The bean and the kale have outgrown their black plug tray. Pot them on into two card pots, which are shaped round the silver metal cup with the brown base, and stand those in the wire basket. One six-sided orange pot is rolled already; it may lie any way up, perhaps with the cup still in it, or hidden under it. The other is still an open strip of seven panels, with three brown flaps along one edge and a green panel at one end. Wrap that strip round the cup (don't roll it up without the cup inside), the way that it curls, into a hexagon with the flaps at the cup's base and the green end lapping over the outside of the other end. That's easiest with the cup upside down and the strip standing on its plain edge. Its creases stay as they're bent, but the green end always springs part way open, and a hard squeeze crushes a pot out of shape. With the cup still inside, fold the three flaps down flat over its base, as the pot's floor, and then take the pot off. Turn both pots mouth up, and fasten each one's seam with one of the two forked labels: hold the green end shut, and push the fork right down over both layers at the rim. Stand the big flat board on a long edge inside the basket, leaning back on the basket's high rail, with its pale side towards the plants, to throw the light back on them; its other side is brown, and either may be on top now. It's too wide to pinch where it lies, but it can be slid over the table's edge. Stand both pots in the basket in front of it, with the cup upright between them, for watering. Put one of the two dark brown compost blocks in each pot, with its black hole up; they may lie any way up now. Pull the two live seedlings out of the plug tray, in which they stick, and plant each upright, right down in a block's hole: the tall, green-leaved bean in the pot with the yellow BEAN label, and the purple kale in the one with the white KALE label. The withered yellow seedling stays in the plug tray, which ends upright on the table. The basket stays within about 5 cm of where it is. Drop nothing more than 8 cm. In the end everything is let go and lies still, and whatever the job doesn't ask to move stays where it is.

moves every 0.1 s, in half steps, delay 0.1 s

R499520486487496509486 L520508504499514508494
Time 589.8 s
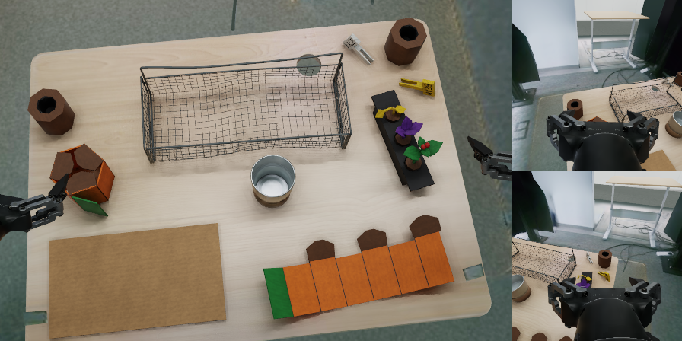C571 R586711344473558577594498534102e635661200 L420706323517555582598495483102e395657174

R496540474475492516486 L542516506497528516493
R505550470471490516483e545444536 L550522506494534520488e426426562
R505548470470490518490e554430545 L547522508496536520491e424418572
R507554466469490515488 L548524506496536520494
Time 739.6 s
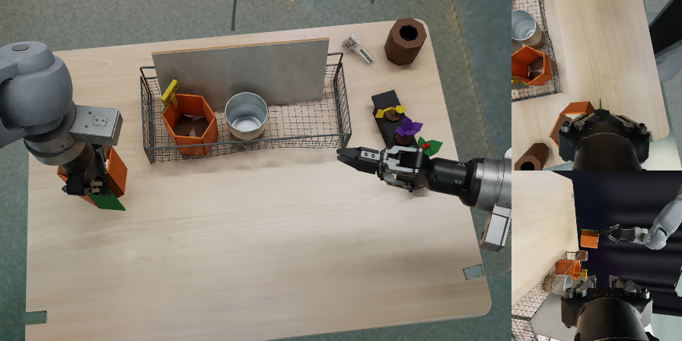C571 R525712334404511525488401498026e630620292 L440732320514598488492489401002e386609271

R496496550508498499500 L534480501493492491499
R496498548508498499500 L534482499493492493499
R495496560510498499500e487512511 L549476496489488489499
R492492576512498499500e483516515 L558468499487486487499
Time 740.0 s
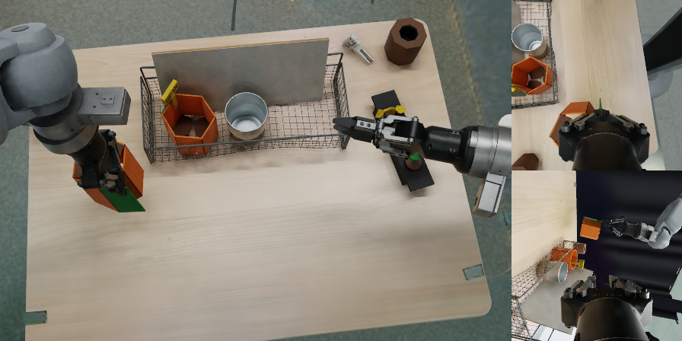C571 R524711345403510524487401490026e627621296 L449727320522596482499482402002e387610273

R498496550508500499500 L532480501493492491499
R499508532512500497500 L538480499491492491499
R500518528516498497500 L556472497487486487499
R498518528516496497500 L558470501487488487499
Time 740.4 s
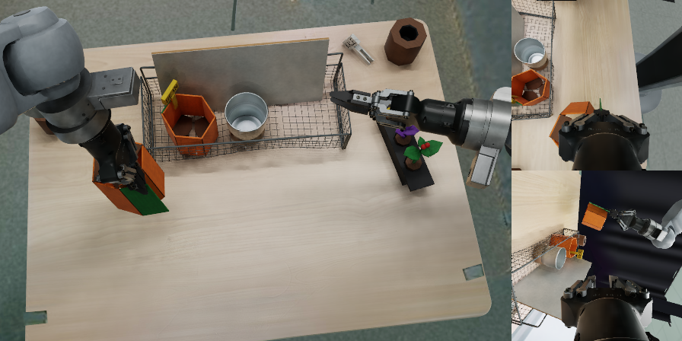C571 R523711355403509524486403482026e624624298 L458722319531592477506474404002e388611275

R501526512520496498500 L556468501487488485499e515494517
R504534496526496496500 L562468499485486485499e516494519
R505538488522496496500 L552472502487488487499
R506530482524496496500 L554470503487488487499
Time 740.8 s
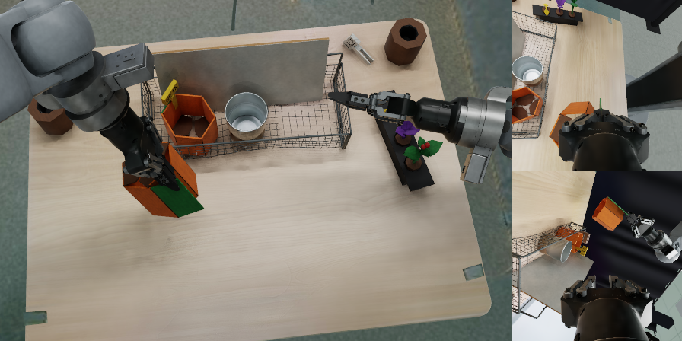C571 R523716356403507523485407466026e620630300 L470716318543585471512463408002e391611278

R506526476526496496500 L562468503485486485499
R506524472522496498500e507528487 L558470503487490485499
R505516464522496498500e516522481 L556472503487490485499e518496520
R508508456526498498500 L562468505485488483499e520494520
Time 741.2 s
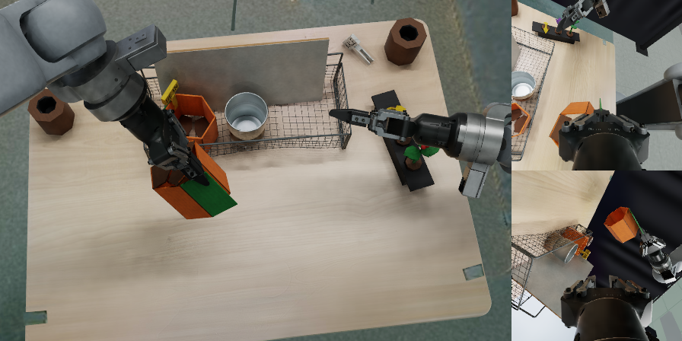C571 R524720352402506521485414451026e620634300 L480711318553578468515454412002e393613280

R506506456522498498500 L552474506487490485499
R504506452522496498500 L552474506487490485499
R506506448526496496500 L562468505485488483499
R506506452520496496500 L556470505487490483499e521498518
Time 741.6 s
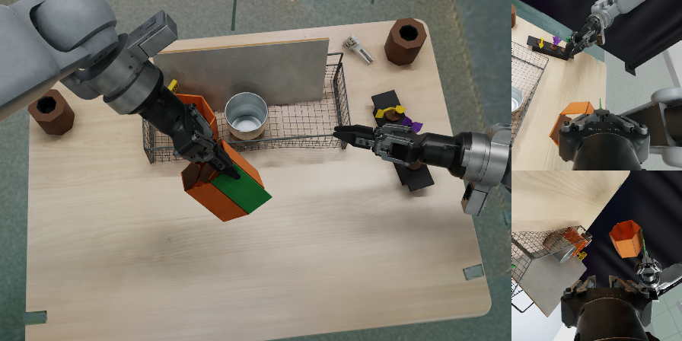C571 R525721343402503519485427433026e624636296 L493704319566566465516442420002e396614284

R506506450520496498500e529512466 L551474508487490483499e522496520
R504504452524496498500e533518461 L549476510487490485499
R507502460520500500500 L547476510487492485499
R502498478512500499500 L528486504493496491499
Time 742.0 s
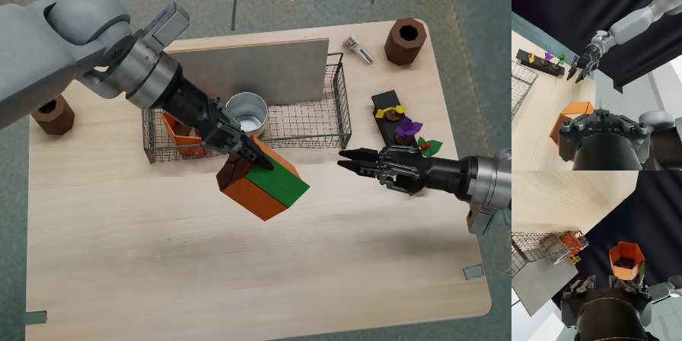C571 R527723333401503516485440421026e628638291 L504698321576554464514432428002e400615287

R500500480510498499500 L522488506495496494499e517488513
R502502478510498499500e525516466 L526484504495496492499e519484514
R504502478510498499500e530520458 L524488504495498494499
R505500486508502501500 L518492504495496494499
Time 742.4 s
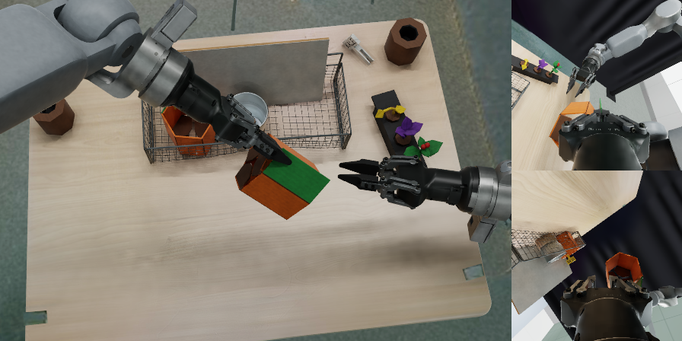C571 R527723328401503514486447416026e631639288 L509695321581547464511428431002e403615289

R501498490506500501500 L516492503496496496499
R499500488506500501500 L516492503498498496499e513484509
R501500488506500499500e519514467 L516490501498498496499e517480511
R503500488506500499500e519516465 L512494501496500496499
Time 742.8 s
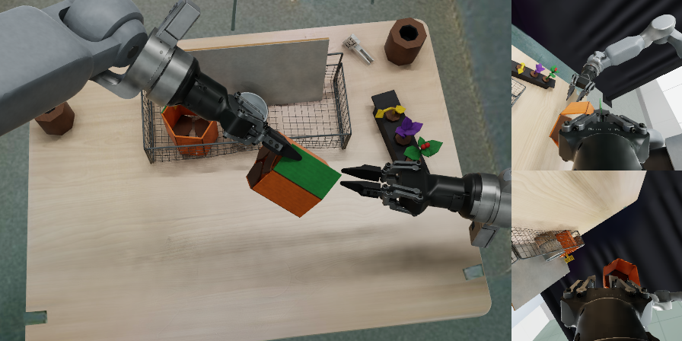C571 R527723325401503514487452413026e633641284 L512694322583543465510426434002e404615291

R503498492 L512494501496498496499
R501498494 L510496501
L504496500e506492504
L502498498e506490504
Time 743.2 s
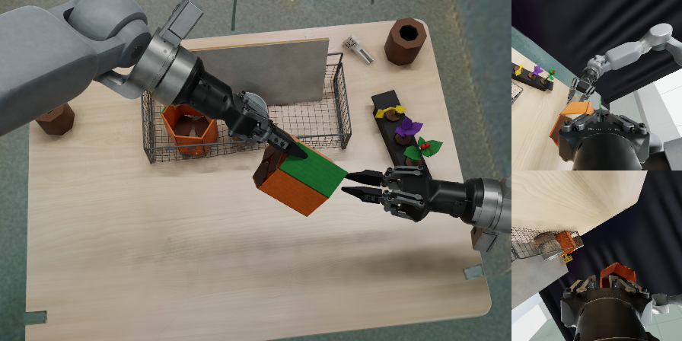C571 R528723324401503514486454412026e636642280 L514693323584541465510424435002e406614292

hold
hold
L502498498
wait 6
R479494510502496502500
R460490517502494502500
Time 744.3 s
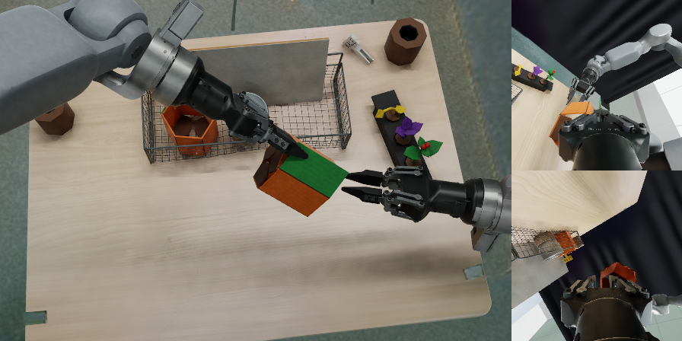C571 R528723324401503514486454412026e636642280 L514693322584541465510424435002e406613292

R460490517e492520499
R471488516e503518486
R479488514
R477486508
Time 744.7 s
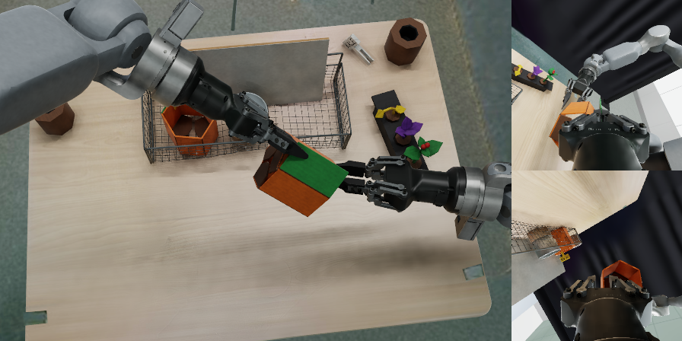C571 R521721326401502512489455412026e634645280 L514693322584541465510424435002e406613292

R480490504
R481490506e503516486
R488494505e506520478
R494494505
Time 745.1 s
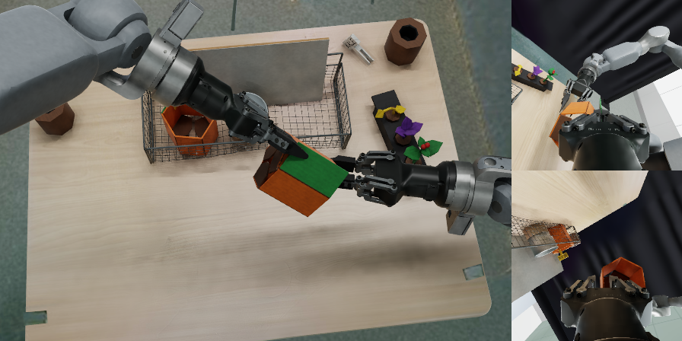C571 R517719328401502511489455411026e634646280 L514693322584541465510424435002e406613292

R492496503
R488494505
R488494503e501512488
R492494503502498500474e503512488
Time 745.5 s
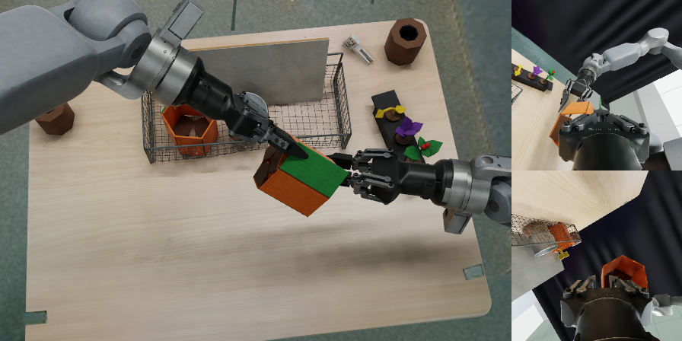C571 R516718329401502512488454412026e635648278 L514693322584541465510424435002e406613292

R498498502500500500474
R500502500500500500483
hold
hold
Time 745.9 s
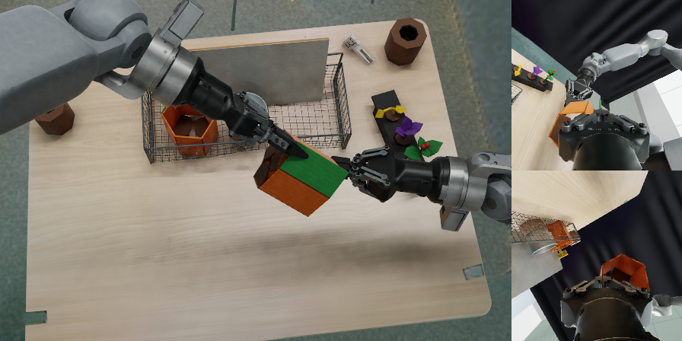C571 R514717329401501512489455411003e635649277 L514693322584541465510424435002e406613292

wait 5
L500500500500500500515
L500500500500500500515
L500500500500500500513
hold
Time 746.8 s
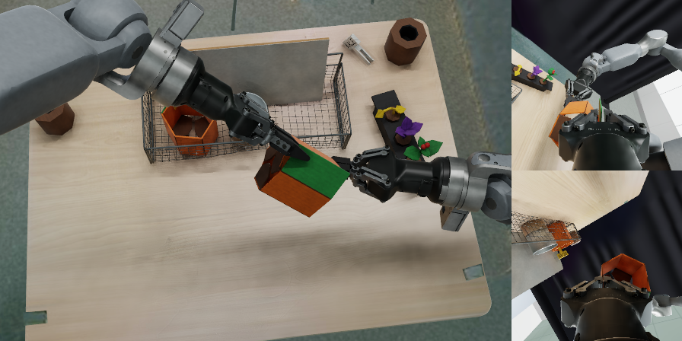C571 R515718329401501512489455411002e635649277 L514693322584541465510424435014e406613292

hold
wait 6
R508504497 L475486512
R517508493 L450474522
R523514492 L435470535
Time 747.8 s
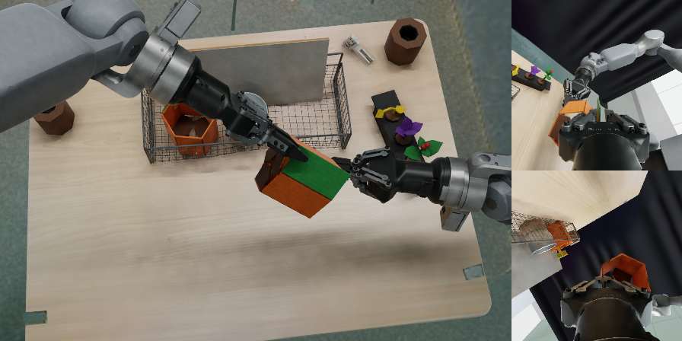C571 R515718329401501511490455411003e635649277 L513692322584540464508424436017e406612292

R516510495 L458484523
R517512493e508514475 L464484519
R519514492e509516471 L458478517e498476496
R509518491485508493499 L454472524e499470494
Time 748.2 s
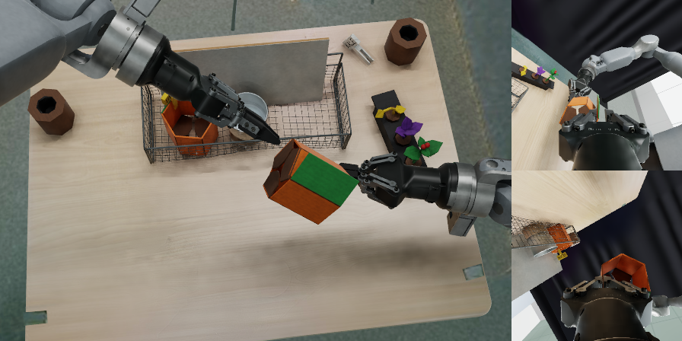C571 R518719327401501511490455411003e636650274 L504687326584540464508424436017e403610290

R493516491473512484499 L460472523
R475508482469512483499 L462480517
R469504481469512485499 L463486515
R467504481469512485499 L455506510510504503509
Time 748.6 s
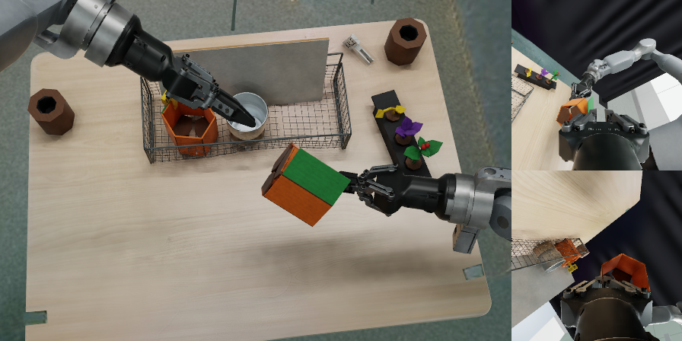C571 R517725325403515518477442422003e640647270 L495680330584540464509424435017e402605288

R469504483471512484499 L449522508522508506509
R469504483473512486499e509492487 L450542502526508506506
R471502484475510488499e505498490 L454554496528510506500
R479500486481508490499 L465550489522510506500
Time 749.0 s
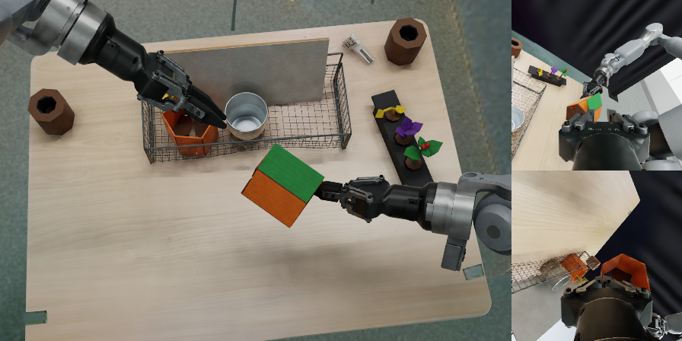C571 R512727323407530523462431438003e641644268 L485686331581548467507435424025e400604286

R479500488481508490499 L467548489520510506500
R479504490477510488499 L461554491524510506500
R479500492483506491499 L465548491522508506500
R475500490483506491499 L465548489522508506509
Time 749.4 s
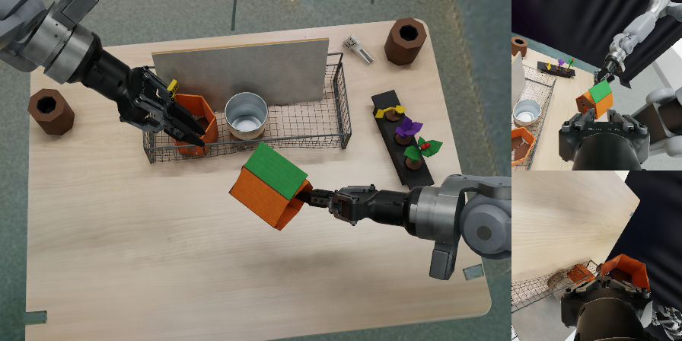C571 R509730321412541523453426453003e642644268 L478696329576557470504449414025e397604283

R477506490479510488499 L463552491526512506509
R475500488483506491499 L467546491520510504507
R475500490481506490499 L467546489520508504500
R477504492477510488499 L461556489526510506500
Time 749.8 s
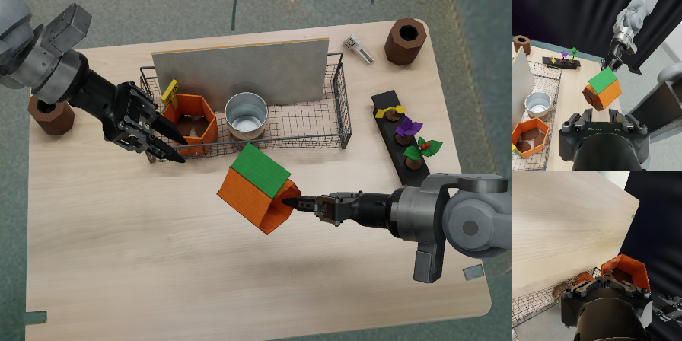C571 R505731319416550522445424465002e640645270 L472705328573564474500462408033e394605280

R477498492483508491499 L465548487520508506500
R477500490483506491499 L469546489520510504500e476518476
R477504488479508488499 L462554493526512506500e472522470
R477500492483506491499 L469546489520508504500
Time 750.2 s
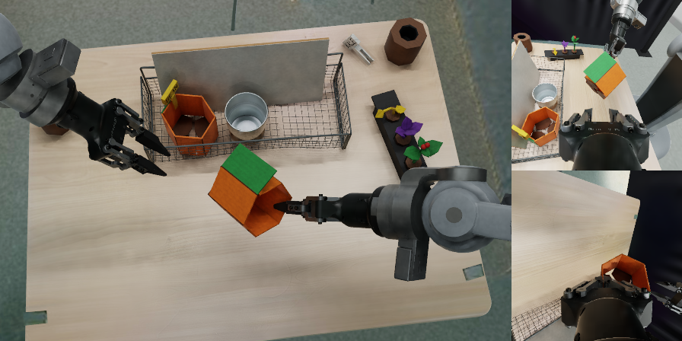C571 R502734317424562519435426483002e637647275 L462717327567572481494480402034e389607275

R475500492483506491499 L473542490520508504500
R477506492479510488499e474524524 L463554491526510506500
R477500492483508491499e474522520 L465550485520510506500
R475504490479508488499 L487524489508506501500
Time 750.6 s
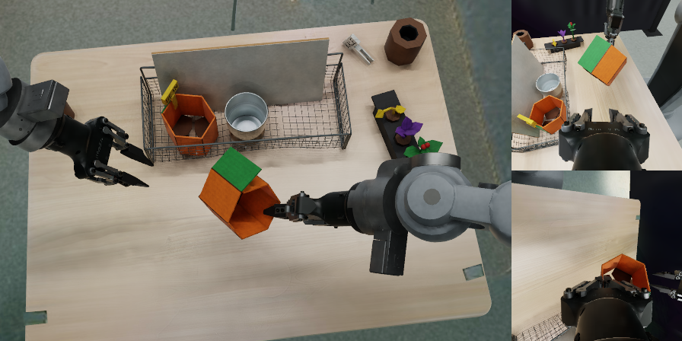C571 R498736315430570514429430498002e632650280 L455726326563577489488496401034e385609270

R473508488473512486499 L500504498
R466506493473512486499
R468508493471512484499
R468508493471514484499
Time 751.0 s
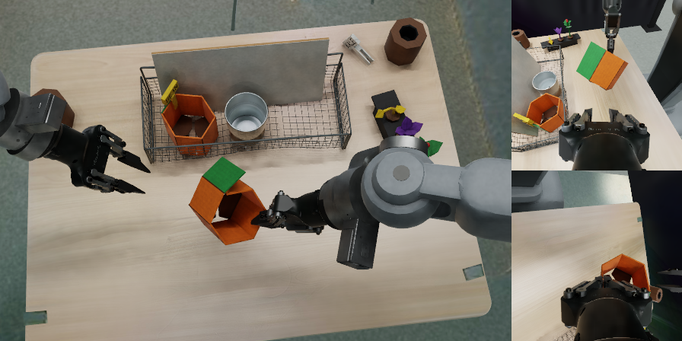C571 R493738311439579504422439517002e624654287 L454728324563577490486498401034e384610269

R468508495471514484499
R470510493471512484499
R470510495473512484499
R470510493471514482499
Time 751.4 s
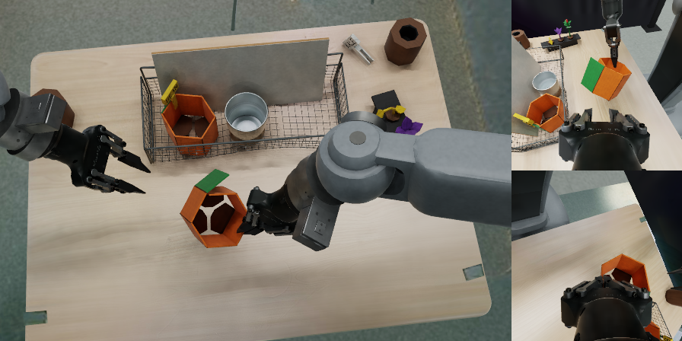C571 R488740308448585492419453534002e614657295 L454728324563577490486498401034e384610269

R470510493471514482499e432526524
R468510495471514484499e432526520
R469512491469516483499
R471514491469514483499
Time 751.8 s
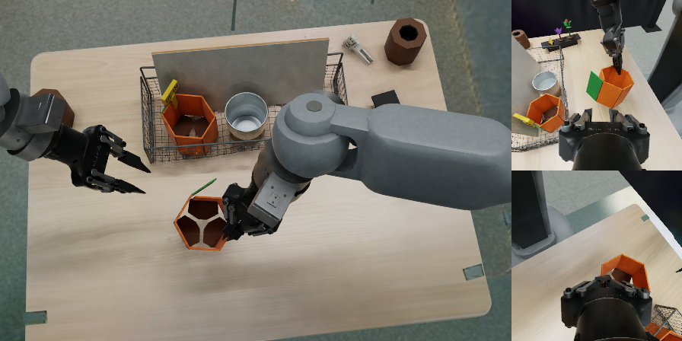C571 R482743304459588477418476552002e599662301 L454728325563577490486498401034e384610269

R471514491471514484499
R484510501483510489499
R492514501492504495499
R496518500494502497499e487492509
